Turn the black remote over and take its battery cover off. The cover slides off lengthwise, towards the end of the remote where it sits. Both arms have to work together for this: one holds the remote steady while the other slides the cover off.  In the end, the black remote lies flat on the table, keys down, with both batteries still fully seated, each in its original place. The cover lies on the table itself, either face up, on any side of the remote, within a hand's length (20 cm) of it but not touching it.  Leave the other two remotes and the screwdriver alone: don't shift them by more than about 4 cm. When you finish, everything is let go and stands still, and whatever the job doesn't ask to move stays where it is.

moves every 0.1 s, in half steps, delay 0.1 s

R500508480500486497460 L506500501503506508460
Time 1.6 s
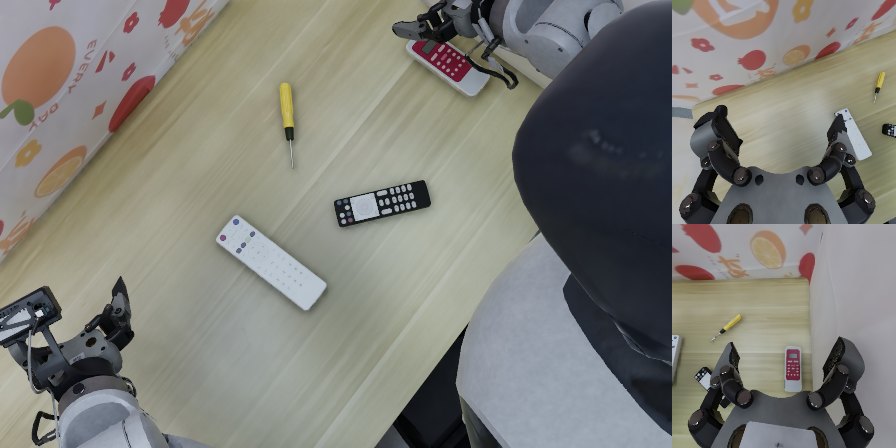C577 R526755388436558549562501579121e621749307 L421748282458557571586499551120e515745212

R497516460499474496460 L510502500505514514460
R500526447499472493460 L515508496505516514460
R501530439499472493474 L515508496505514514476
R500520454499482496486 L512508496503508510488e505492448
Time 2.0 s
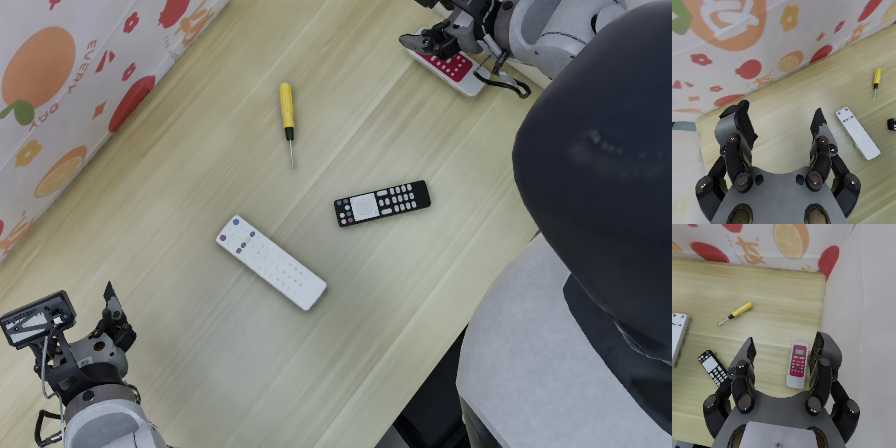C577 R526759379430561538547500588074e625748307 L423748283460550577590506543073e517745208

R500522454500484497495 L512510496503506508500e502488440
R495526441500478497500 L519512498502512509500
R498530438499480496500 L519510498502512509500
R499528440499480496500 L516508498503510510500e502486453
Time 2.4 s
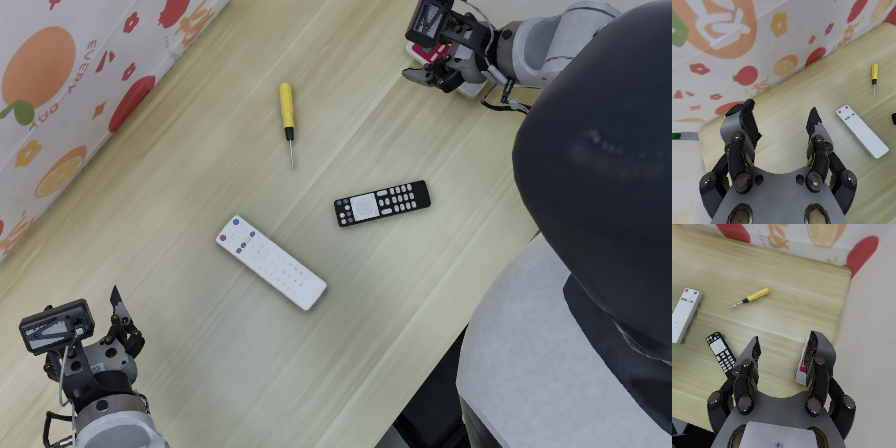C577 R525764369427563528535499594065e631746305 L426748283462544582592511537066e518743199

R497532434499478496500 L516508498503510510500e497482441
R497534431499478496500 L520514497500512510500
R497536431499480496500 L519512498503510510500
R497536431499480496500 L519510498503510510500e498478451
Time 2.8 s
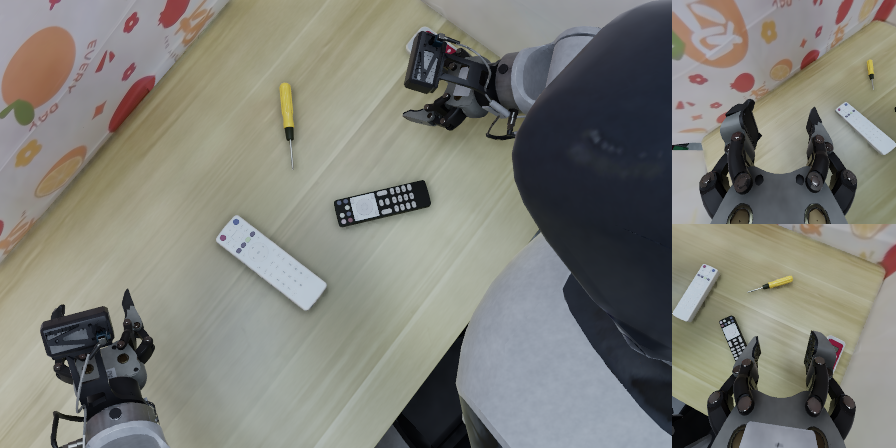C577 R524770356426565517521498598065e636745303 L429749283465538586594518530066e519740191

R499536433498478497500 L520510500503510510500e487472441
R498540436498478494500 L522514498501514512500
R498544436498478494500 L522514498503514510500
R497538441499478496500 L516510498502510509500e488476461
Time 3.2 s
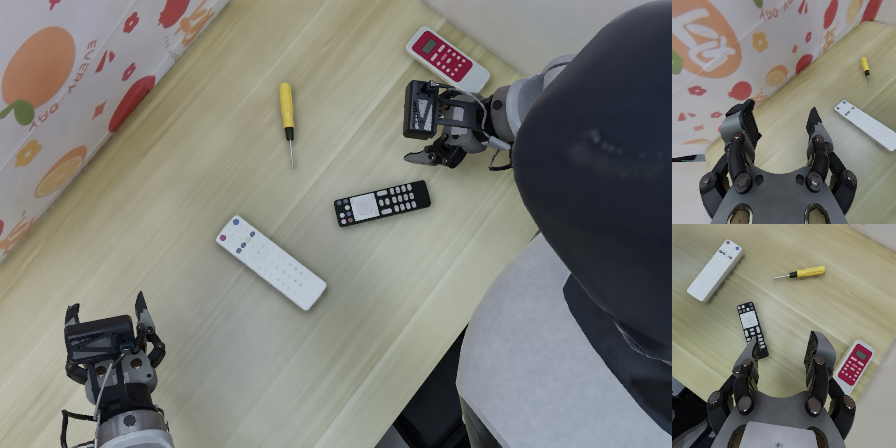C577 R523777343426567505505498600065e639743302 L433749283469532590594525524066e518737183

R500538452499480496500 L514508499502510509500e481472456
R501532462499482496500 L517510499502510509500
R501528469499484496500 L512510499502508506500
R497522477499488498500 L509508498502506506500e484482477
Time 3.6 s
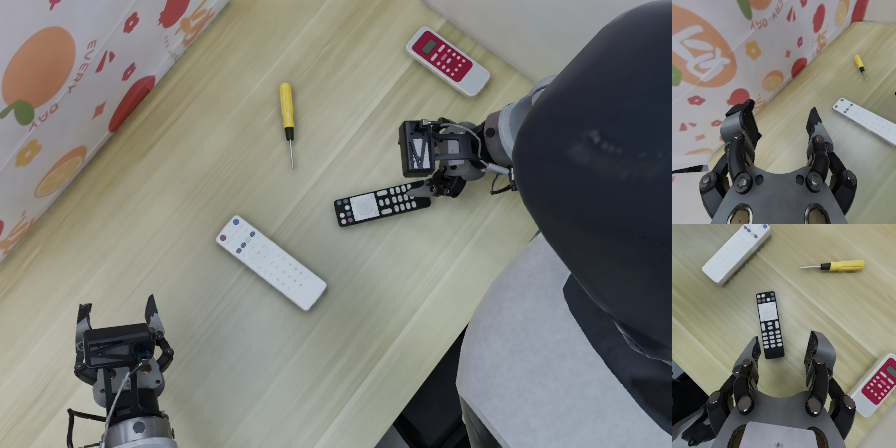C577 R523784333428569494491499600065e641742303 L435750283473527593594530518066e516733177

R497514487500492500500 L504506499e482478473
R498512491502492499500 L507510499500506503500
R499514493500490497500 L507504499501506504500
R499514493499490498500 L506506498501506504500
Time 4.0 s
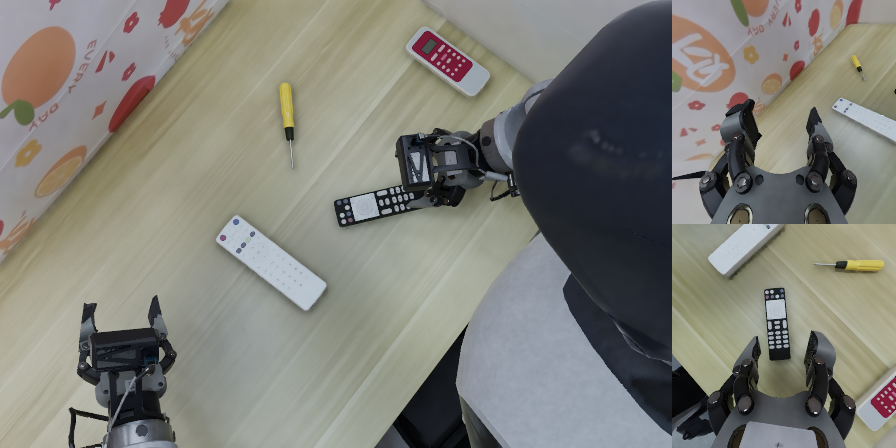C577 R523787330429570489485500599065e640742305 L436750283476525594593533515066e513730174

R499514496499490498500 L506504501501506504500
R498514494500490497500 L504506499501504504500e486486485
R498512494502492499500 L506504501501504504500e486484485
R498510494500494500500 L506506498500504503500
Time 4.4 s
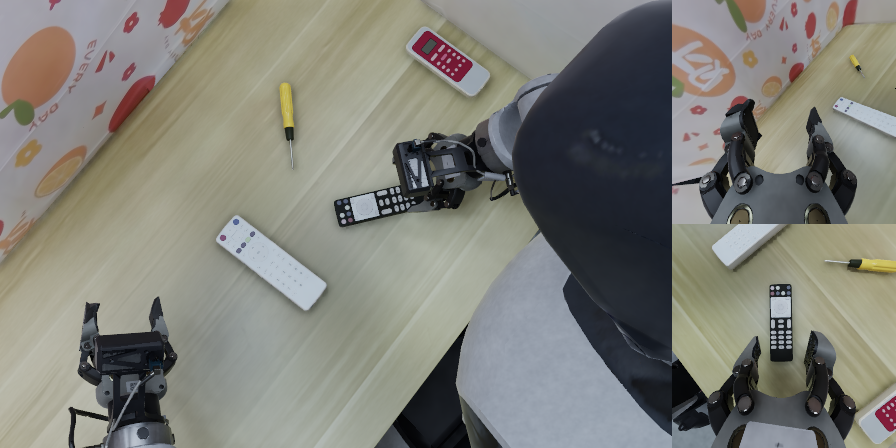C577 R523790329431571484478500598065e640743307 L437750283478522595592537513066e512729173

R500506497 L502504499
L500504500
hold
hold
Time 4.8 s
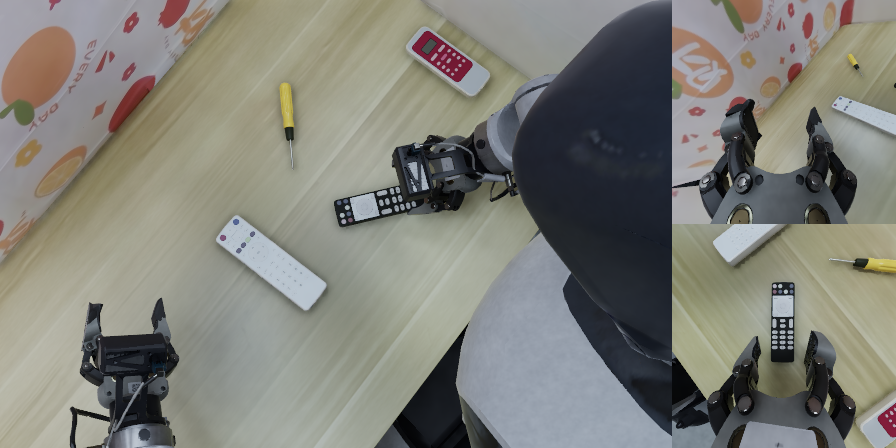C577 R523791328432571483476500597065e639743308 L438751283479522595592537511066e511728172

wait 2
R497514500
R496524498
R498526497
R495520496
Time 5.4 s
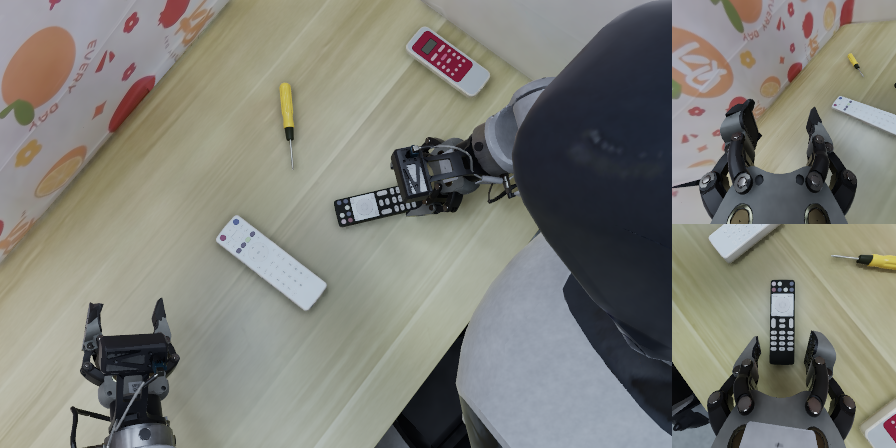C577 R523794328432571483476500597065e639743308 L438751283479522595592538511066e511728172

R496516498
R496510498
R499510498
R499512498
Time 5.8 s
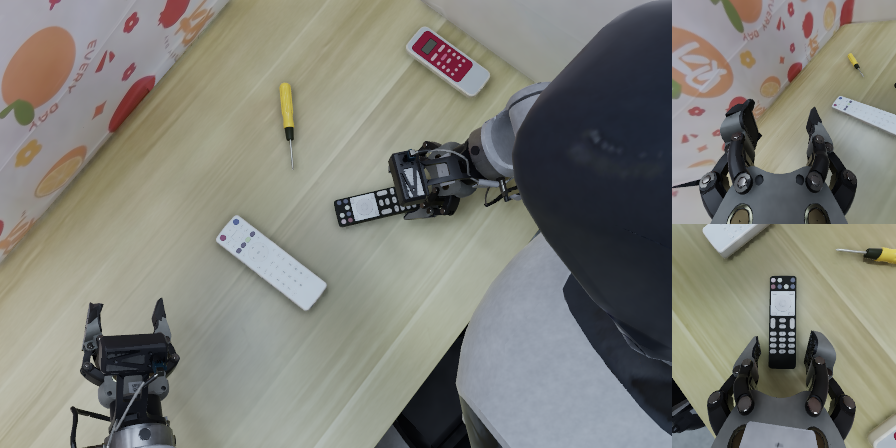C577 R522797328432571483476500597065e638743308 L438751283479522595592538511066e511728172

R500516500
R500512500
R500506500500498500460
R499500498500498500460
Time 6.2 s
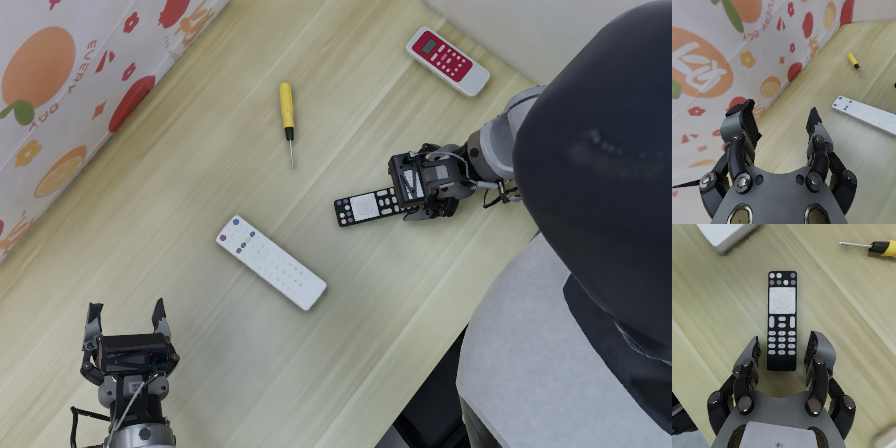C577 R522799328432571483476500597059e638743308 L438751283479522595592538511066e511728172

R500500500502500499470
R500500500502500499482
R500500500500500500482
R500500500500500500482
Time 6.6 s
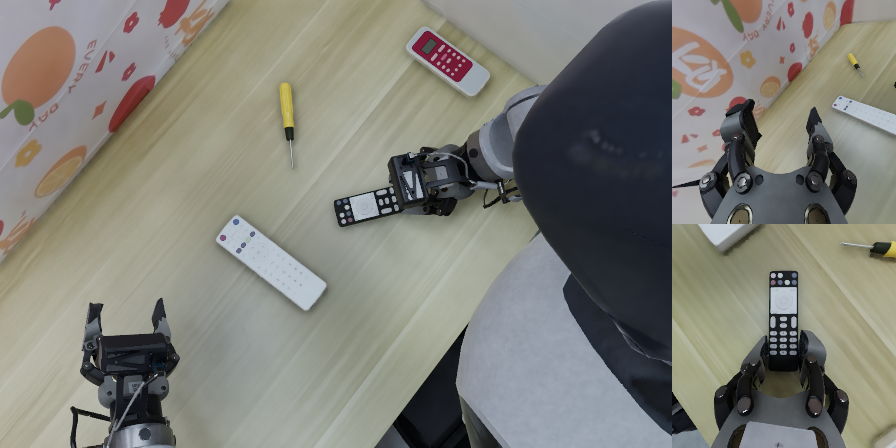C577 R522799328432571483475500597041e638743308 L438751283479522595592538511066e510727172

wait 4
R500492500 L510502500506512511500
R499484498 L520506500512522521500
R499474496486502501490 L526514498511524524500
R499470493473504501490 L532514498511524524500
R498466494468506502490 L537516499510524525500
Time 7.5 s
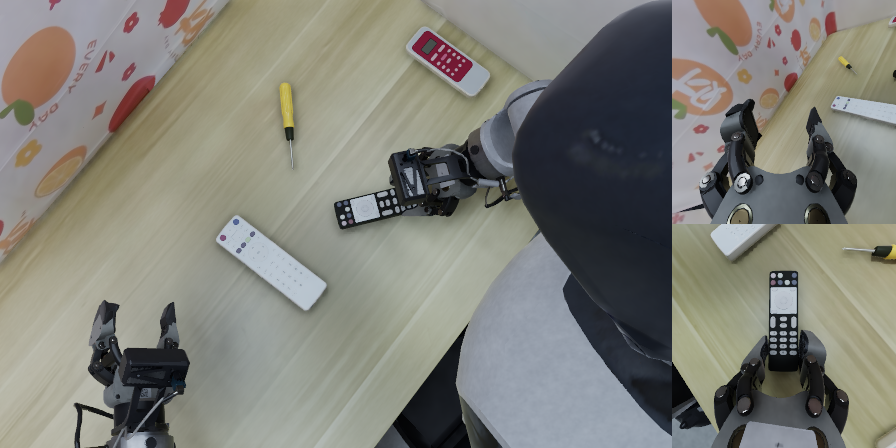C577 R523796326432570477476508597041e638744308 L442751283491512599586551502066e507726171

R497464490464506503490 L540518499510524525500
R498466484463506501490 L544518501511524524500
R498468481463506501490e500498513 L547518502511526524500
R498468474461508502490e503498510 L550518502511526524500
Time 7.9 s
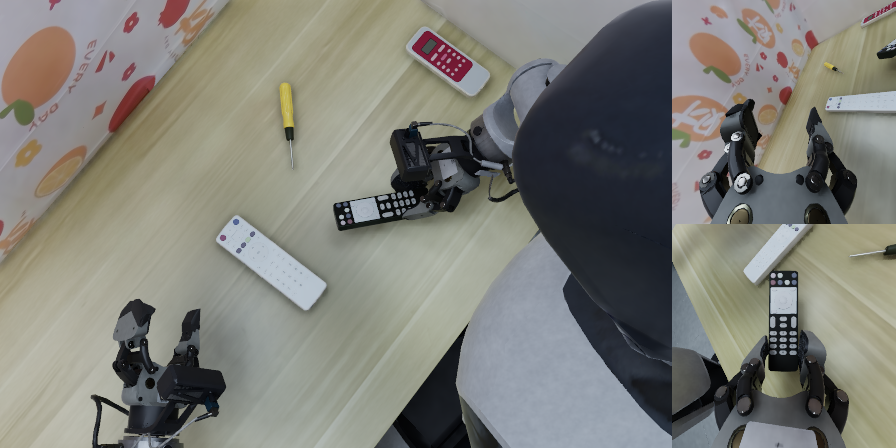C577 R522788322430561462479533592041e636744309 L451754283507503600574567493066e502725171

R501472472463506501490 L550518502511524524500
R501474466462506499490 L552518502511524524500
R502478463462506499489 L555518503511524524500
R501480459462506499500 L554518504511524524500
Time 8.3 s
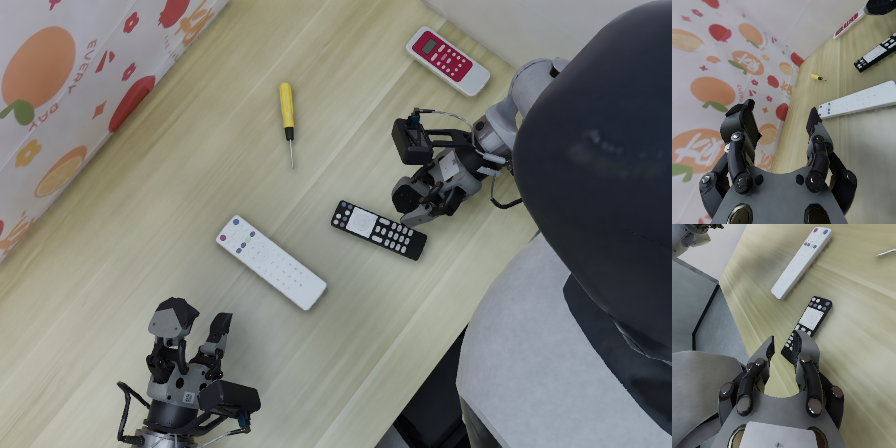C577 R521781315428547450482557580024e636744310 L462758284525497597558581487066e499726174

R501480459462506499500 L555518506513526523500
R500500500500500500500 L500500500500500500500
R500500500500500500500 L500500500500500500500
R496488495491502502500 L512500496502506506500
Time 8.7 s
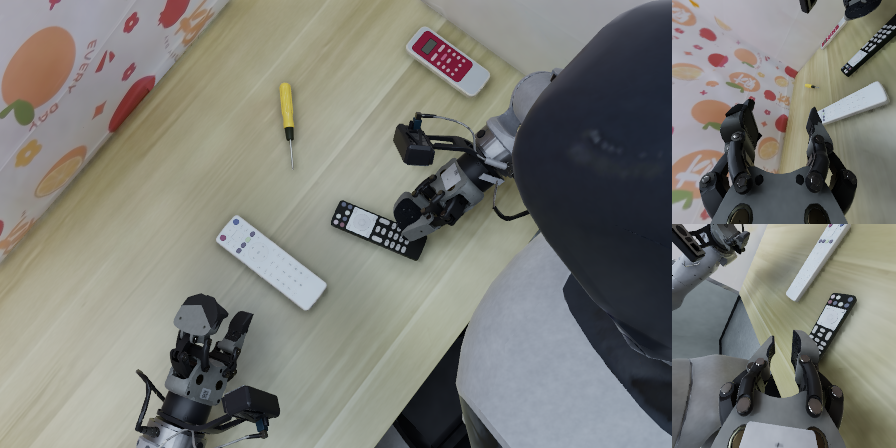C577 R522779310427539445484569571023e637744307 L468760284535496594548587486066e498727176

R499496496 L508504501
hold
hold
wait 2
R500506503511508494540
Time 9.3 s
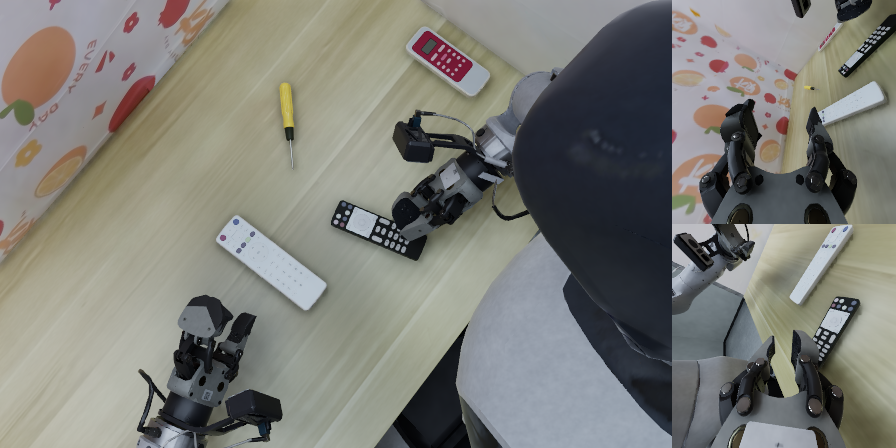C577 R521778310426537444484571569023e637744307 L469760284537496593546588486066e497727176

R498510507523516490540
R494506505525518490529
R494508505524518489510
R494510502524516489500
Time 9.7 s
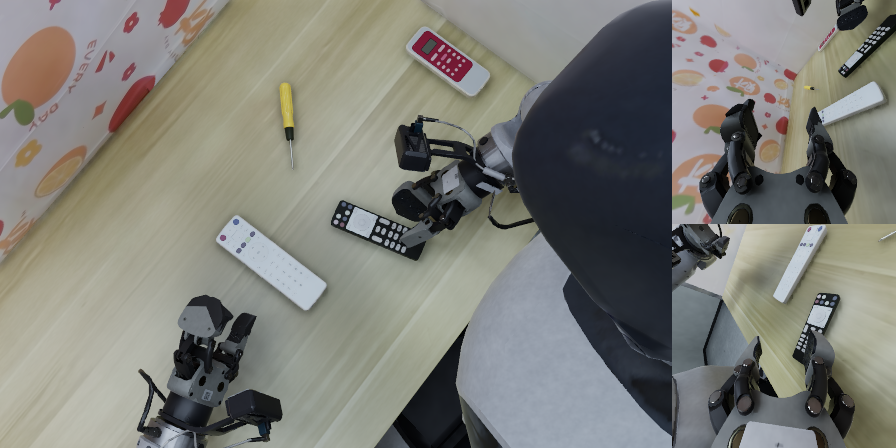C577 R521781312425552460498559580062e638743302 L469760284537496593546588485066e497727176

R493512501525516490500
R493516498525516490500
R496518495524518489500 Le489490496
R496516495523516490500 Le486490495
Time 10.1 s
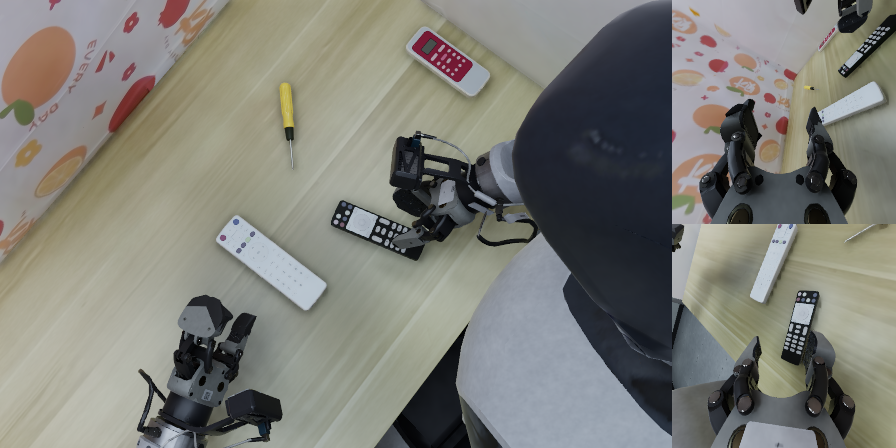C577 R520786314426565481514542590063e639742295 L469760284537496593546587485066e497727176

R495512494519514492500
R495508494514510495500
R497506492514510495500
R496508498518512494500
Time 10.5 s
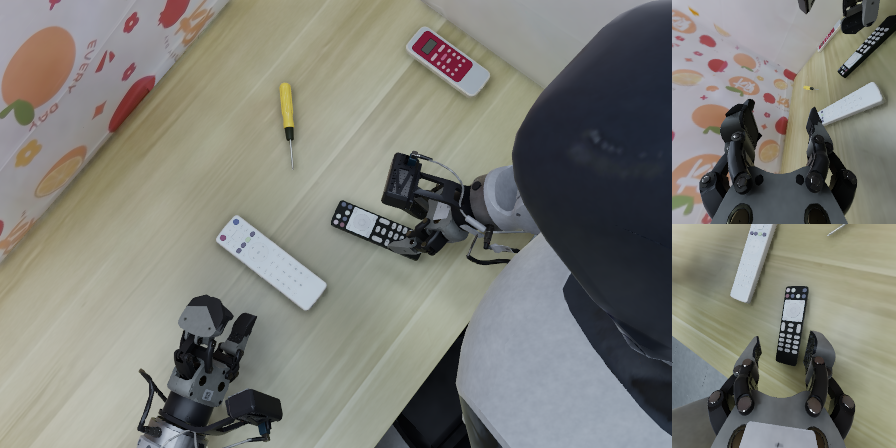C577 R520789315430571498526528593063e639742290 L469760284537496593546587485066e496726176

R497506492515510493500
R497508492518512491500
R499510496521516488500
R496506488511508494500 Le490492497
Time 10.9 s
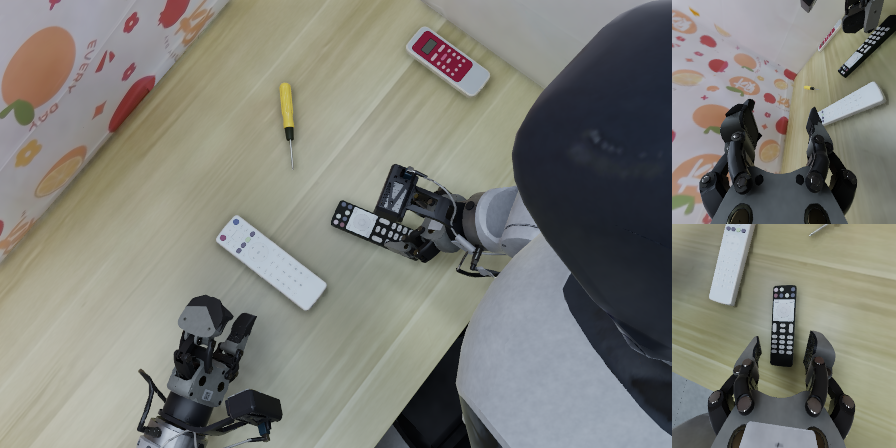C577 R520791316436575516537511592063e638741286 L469760284537496593546587485066e496725176

R496502488 Le490492497
hold
hold
hold
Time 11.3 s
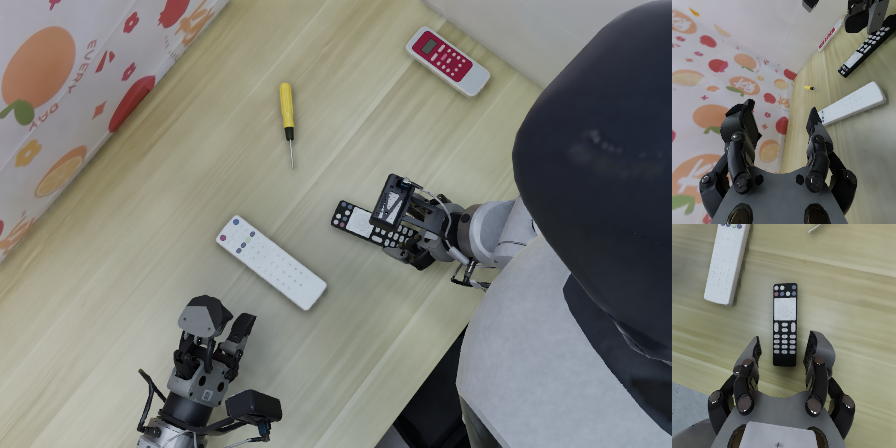C577 R520792314437575519539509592063e636741284 L469760284537496593546588485066e495724175

R498512501
R497522500
R500524500
R498518504
R498514504
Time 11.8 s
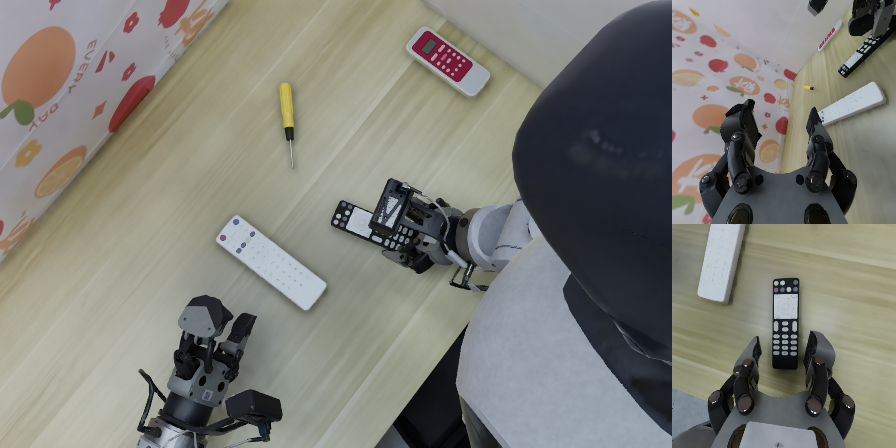C577 R520796314437576519538509592063e636741284 L469760284537496593546587485066e495724175

R498514504
R498514504
R498514504
R498510504
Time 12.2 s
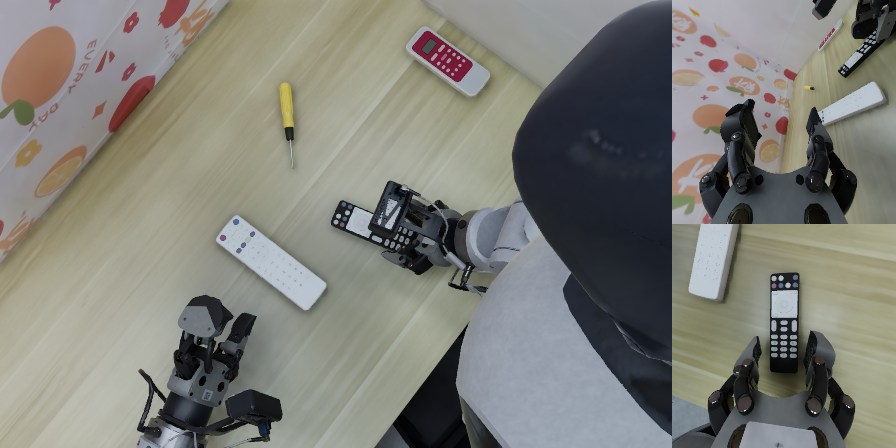C577 R520799314437576519538509592063e636742284 L469760284537496593546587485066e495724175

R498504504500500500460
R498500504500500500460
R498500501500500500471
R500500500500500500482
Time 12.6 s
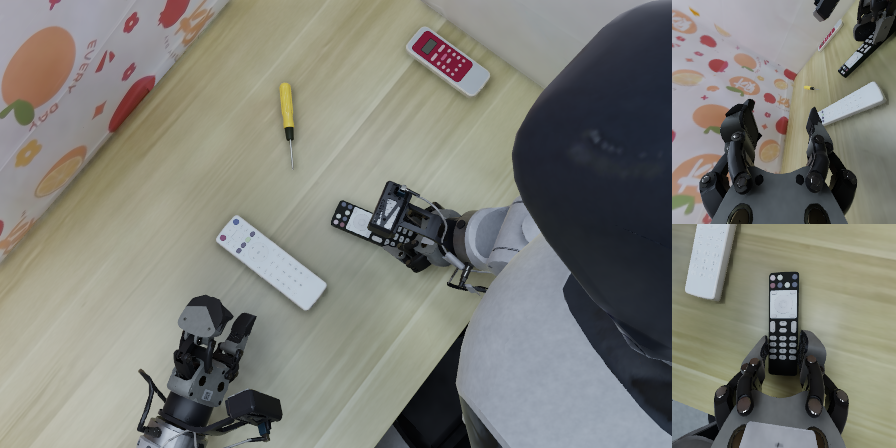C577 R520799314437575519538509592041e636742284 L469760284537496593546587485066e494724175

R500500500500500500482
R501500502500500500482
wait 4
R500492500 L504500499506506508500
R500486500 L510500500509512515500
R498478497491496507490 L514502499511514517500
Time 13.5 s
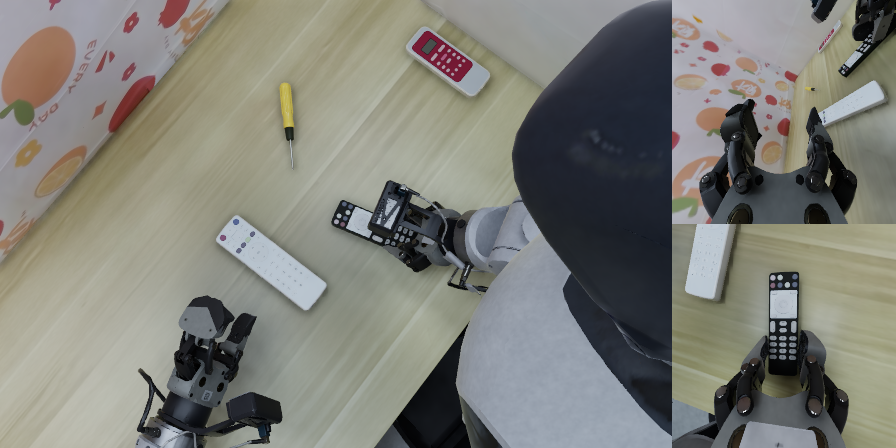C577 R520799315437576519539509592041e636742285 L470760283540495592542590486066e494725176

R497474492480494513490 L517502499511514517500
R499470498475492514490 L518502501509514515500
R499466496472492516490 L520500500511514517500e475492510
R501464494471492518490 L523502500509514518500e473488508
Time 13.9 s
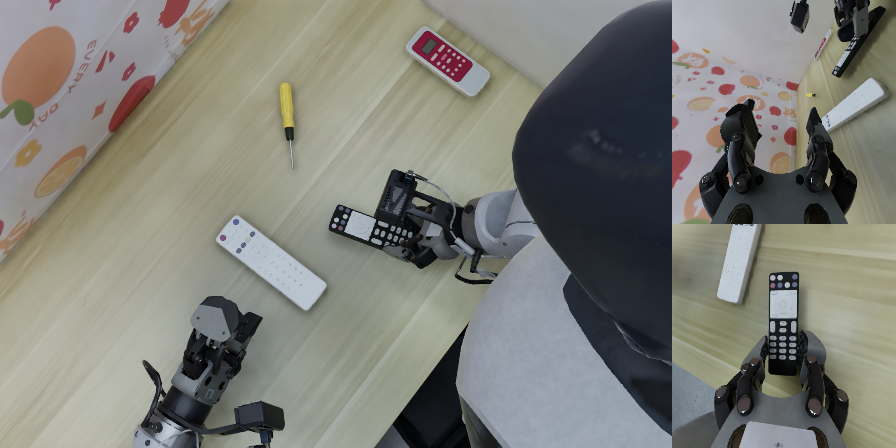C577 R519794312430572503532527591041e638741286 L473760283549493587529595491066e492726179

R501466492472492516490 L524504499508516517500
R500466487472492516490 L526502500509516518500
R499466483471490518490 L524502502511514517500
R500468480469490516490 L526502500511514517500e478488507
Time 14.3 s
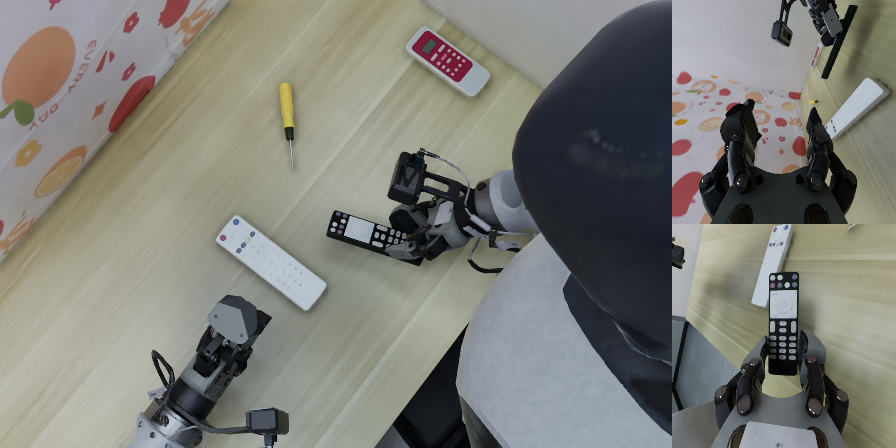C577 R518786309422560483521550584041e640741288 L478760283559495581516599495066e488725181

R498472478471492515490 L527504502511514517500e472484506
R497470477472492516490 L528504501508516517500
R498472474469490516490 L530502502508516517500
R498476474469490516490 L528502504509514518500
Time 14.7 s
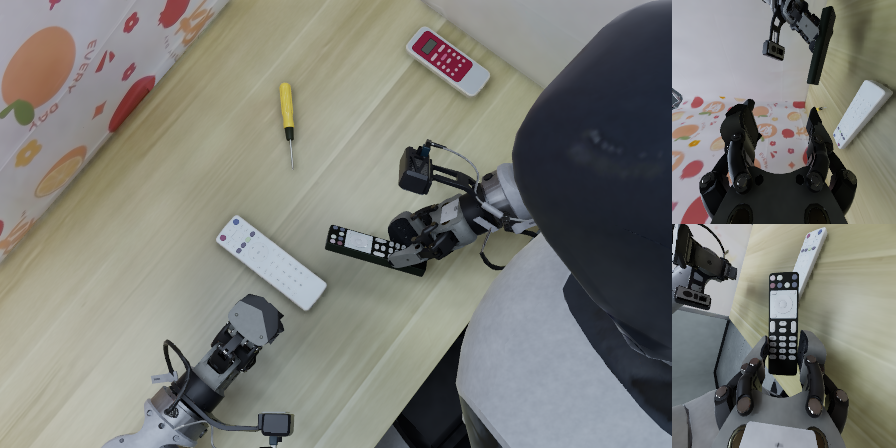C577 R518779303417544466508570571041e641741289 L483761283567497574503600502066e484723183

R496476472469492516490 L526502505511514517500e477488510
R498478471471492515490 L526502505511516517500e471484512
R496480472471490515490 L524502504509516518500
R495482474471490518490 L522502506509514518500
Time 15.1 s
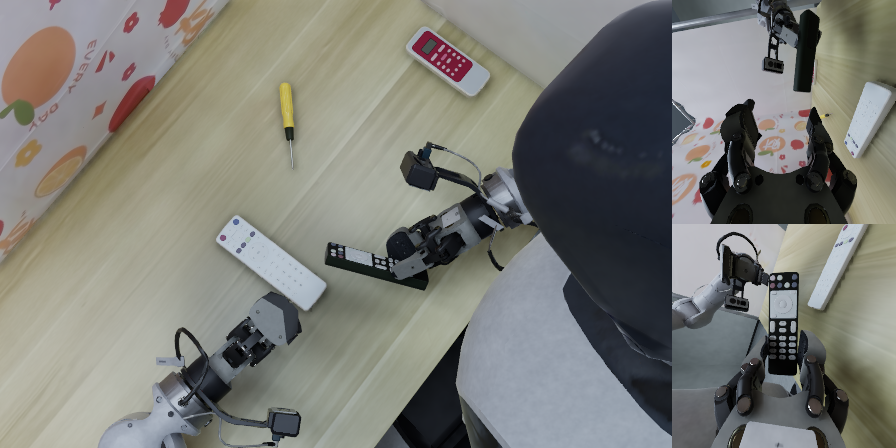C577 R518773297416525452494584554041e639742291 L488761284575501567491599510066e480722185

R494486476474492515490 L519500505509514515500
R498492481482494509490 L514500505506510511500e480488510
R498492484483494508490 L509500505505508509500e476484508
R498492484482494509490 L508502501506510511500
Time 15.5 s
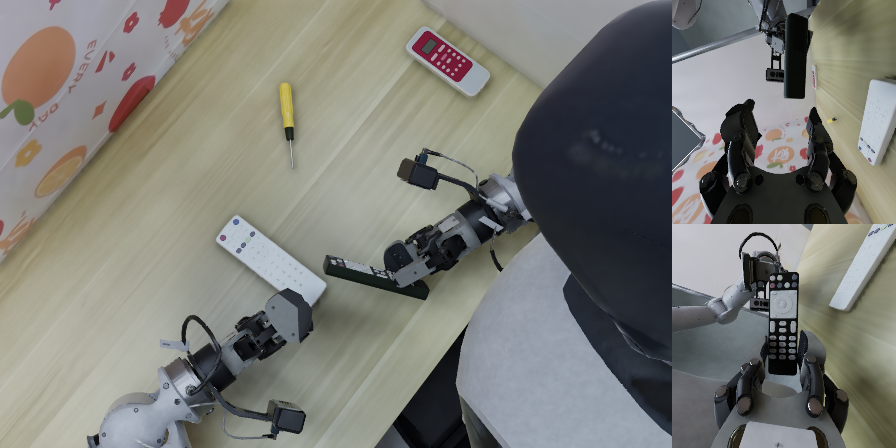C577 R517770293417508445483591538041e637743293 L491761285579505561482597516066e478721187

R496492485483494511490 L511502504506510511500
R496494488488494507490 L510502503503506508500
R496494488483494508490 L510500503506508508500
R497492487477492513490 L510502503507510512500e481488512
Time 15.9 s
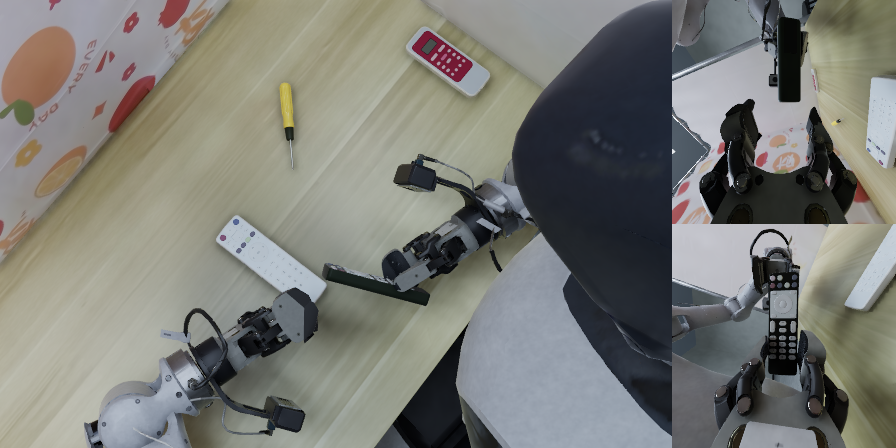C577 R517769291419496442476593527041e635744294 L493761286582508557476595521066e476720189

R497496487480494510490 L506502505507510512500e479486512
R497500492491496505490 L503502500502506506500
R498498494
R498498497 L502502499
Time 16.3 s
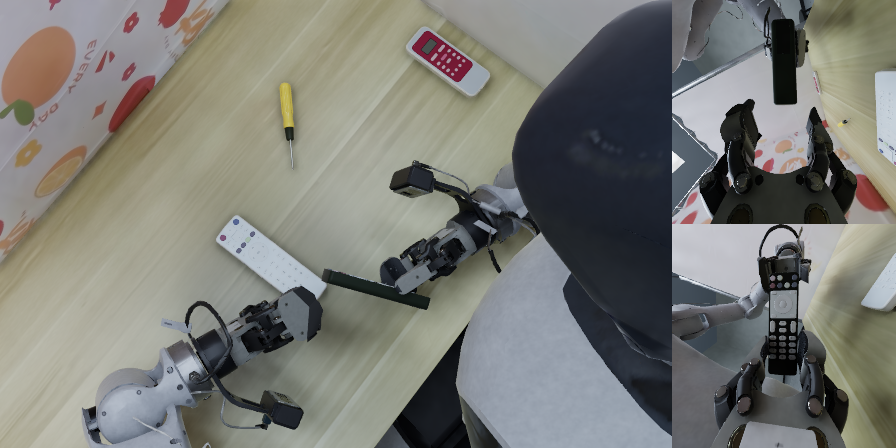C577 R517768289421485440470594516041e632746296 L494761286584510553472593526066e474719190

hold
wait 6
L516504508
L528508514498500497500
L533506513
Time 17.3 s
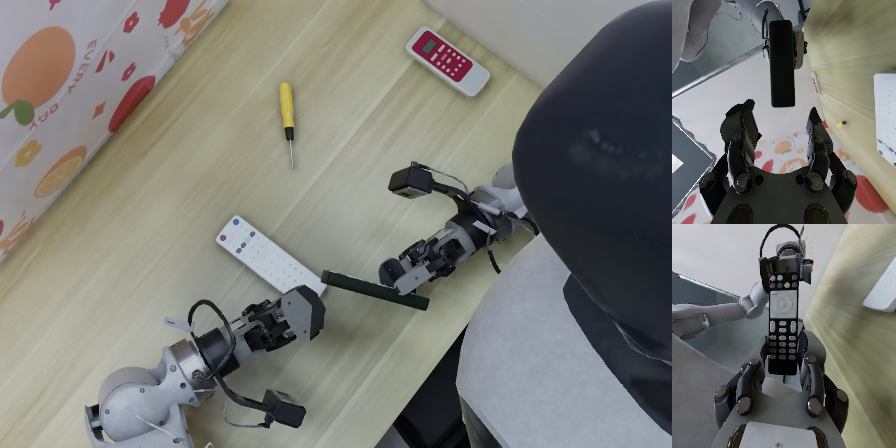C577 R517768289422485440470594516041e632746296 L495762287584511553472593525065e474719190

L526506510498498497500
L520504510
L512504503
L511502504
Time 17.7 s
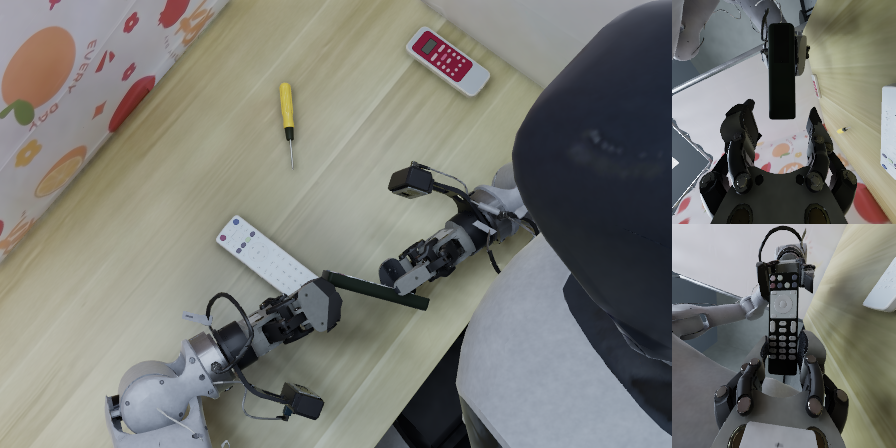C577 R517768289422485440470594516041e632746296 L500763289584510553473593524065e475720191

L512502506
L513500507e495498504
L513500507e495496504
L511500507
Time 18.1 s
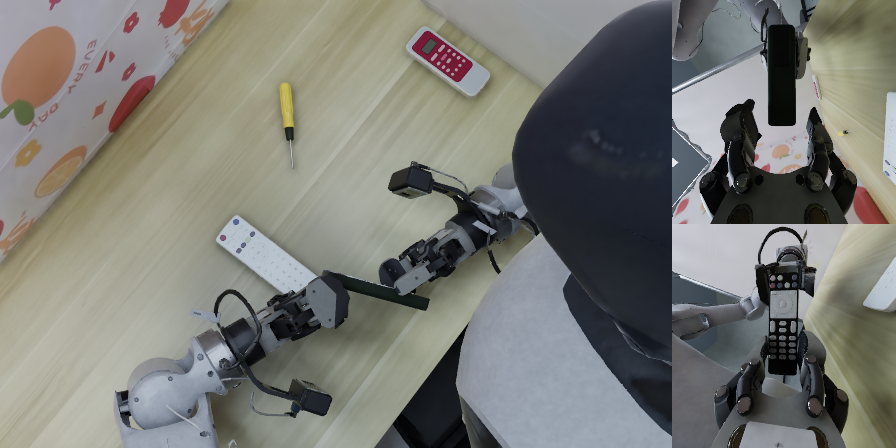C577 R517768289422485440470594516041e632746296 L502764290584510554474594523065e476721191

L506500505500500500460
L502500503499500498460
L501498502500500500468
L500498500502500499483
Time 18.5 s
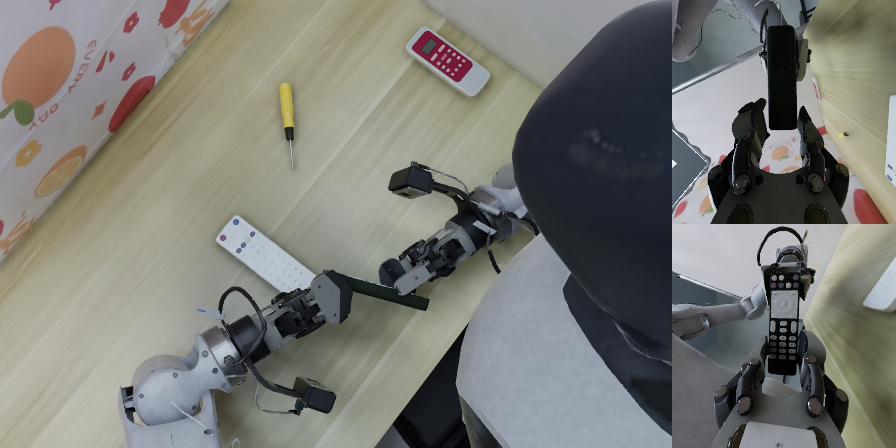C577 R517768289422485440470594516041e632746296 L504764291584510553474594523039e475721191

L500498500502500499483
L498498501500500500483
hold
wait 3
R500500500500500500521
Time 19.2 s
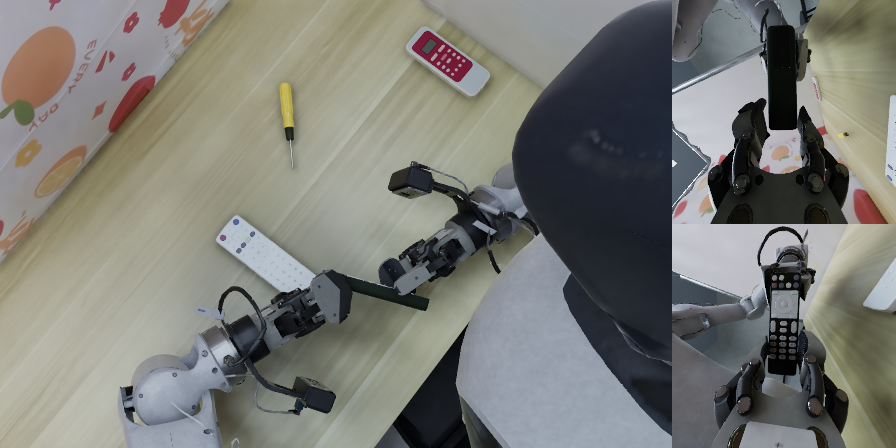C577 R517768289422485440470594516040e632746296 L503764291584510553474594523039e475721191

R500500500500500500521
R500500500500500500516
hold
hold
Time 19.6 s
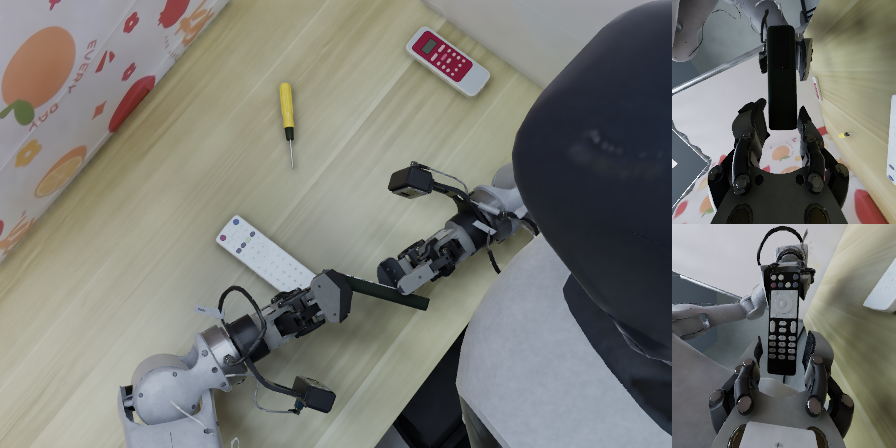C577 R517768289422485440470594516059e632746296 L503764291584510553474594523039e475721191

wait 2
R503498508
R505494514
R510492520508502491500 L498502497492494496490
R514492525514504482500 L496504495485490494490
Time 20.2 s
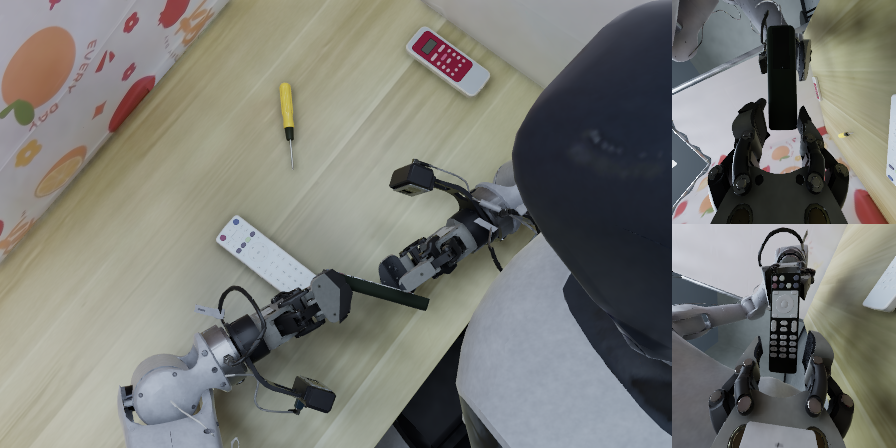C577 R517767290422486439471594516059e633745297 L503764291584510554474594522039e475720191

R519490528514506479500 L509508498477488490490
R522494528516506478500 L519510505473484488490
R525496529516506478500 L528512506472484486490
R528496529514504479500 L534516504470486488490
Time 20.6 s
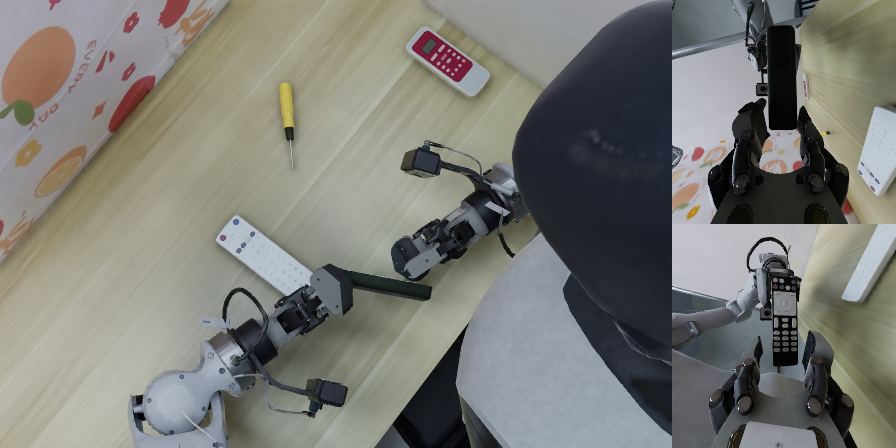C577 R521767295419505442487596527059e640742298 L504766292578515561480598502039e476719187

R530500530515504481500 L535514509470486488490
R533502530517504479500 L536512510472484486490
R536504530516504478500 L539514511472484486490
R537504532516504478500 L541516511471486485490
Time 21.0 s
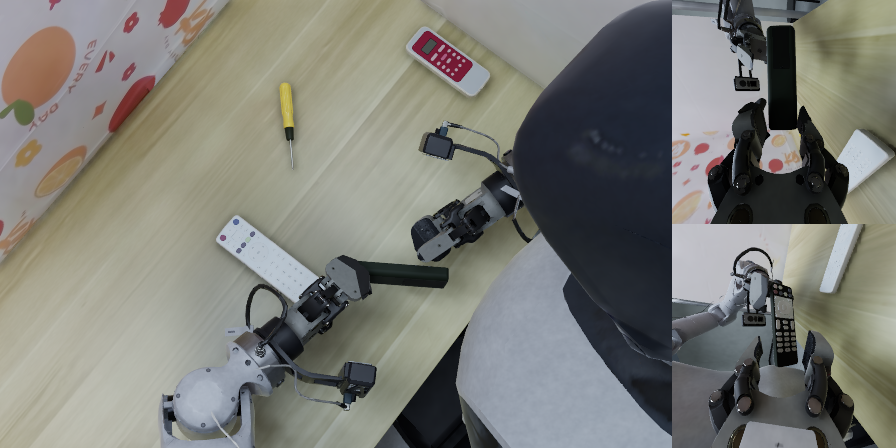C577 R526767301419524446503593537059e646739299 L510769295572522566490597478039e477718184

R540508532516504478500 L543514513471484485490
R540508532516504478500 L542514515472484486490
R542512531516504478500 L547516514472486486490
R542512531516504478500 L546516517472484486490
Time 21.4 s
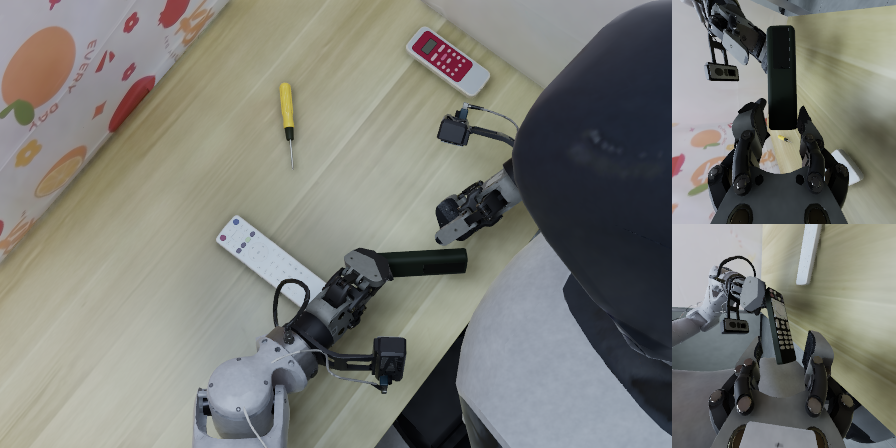C577 R534769308423543452520587546059e652735302 L517773298566531569503590456039e479719183

R543514530516504478500 L546516517472484486490
R542514531516504478500 L546518517472484486490
R542516528513502477500 L545518518473484485490
R542516528514502479500 L546518517472484484490
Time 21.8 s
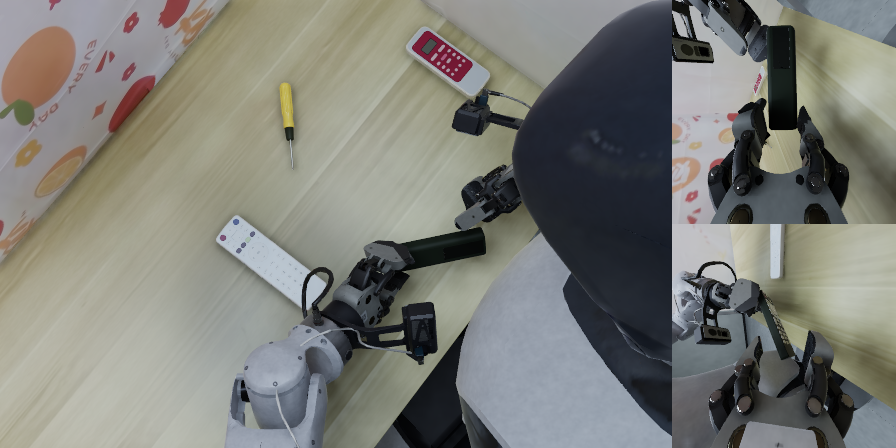C577 R542773314430560460535577554059e657731304 L524778302560541569517577439039e483723184

R540518529516504478500 L543520517471484485490
R541520527514504476500 L545518518472484486490
R540520525516504478500 L540518519473484485490
R538522523516504478500 L538520519473484485490
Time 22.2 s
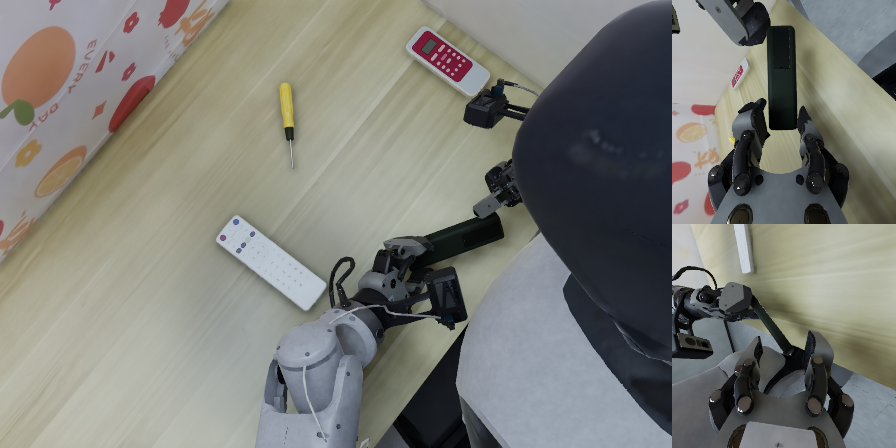C577 R551777321440574469548564560059e660728307 L532784305556551565532560426039e489729187

R536524520513502477500 L532524518472482486490
R535526519513502477500 L531522517472482486490
R531526517516502478500 L529524515472482486490
R527528512514502479500 L527524515472482486490
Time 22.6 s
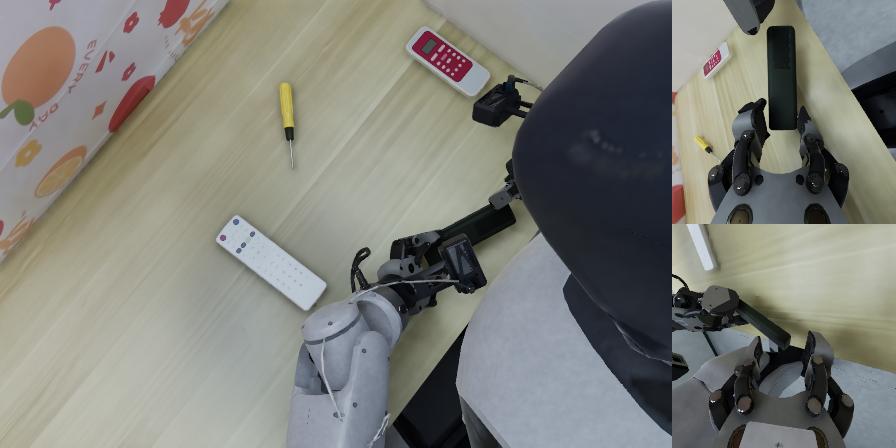C577 R558783326453586480560548564059e661726311 L538789308553560560546539420039e498736192

R519530505514502479500 L521524511471482485490e520518530
R515532503514502479500e490498546 L519524511471482485490e506512531
R505532496514502479500e481506550 L512524509471484489490
R502530499514502479500 L512518509476484488490
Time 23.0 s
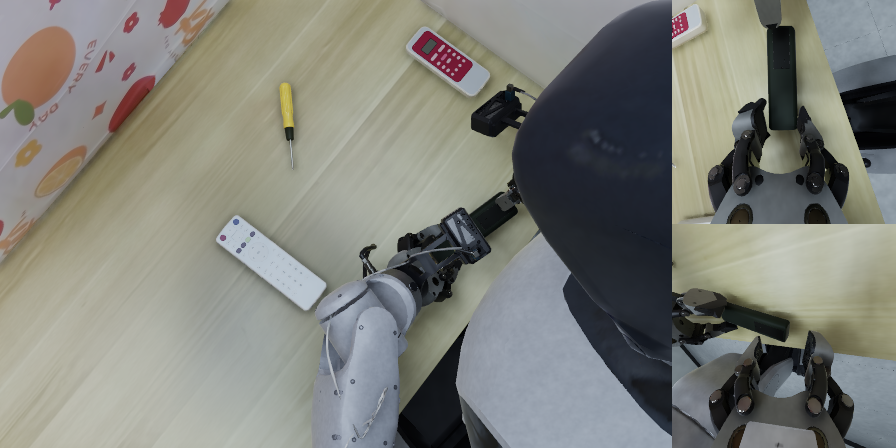C577 R563789327467594491569531566059e660726317 L542795309551568552559516421039e503740198

R497516492506500488500 L508510507485488491490e493502518
R492512493507500489500 L504510502489492493490e473496514
R494512495509502488500 L500512500490496497490
R490512490507500489500 L500512503492496499490
